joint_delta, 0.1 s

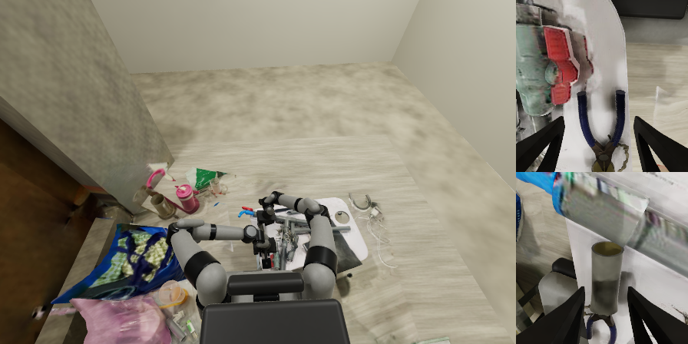R joints -67 12 -92 -58 134 49 19, 399 -5 38, -16 31 -94, 15 -93 -33, 41. L joints -62 33 -96 -116 -41 -2 -65, 251 -12 42, -1 0 -100, -4 100 0, 66. Camera -97 3 1147, 62 0 -79, -4 -100 -3

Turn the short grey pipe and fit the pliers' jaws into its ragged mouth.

R428538502430491557484501 L448541511421537514470501
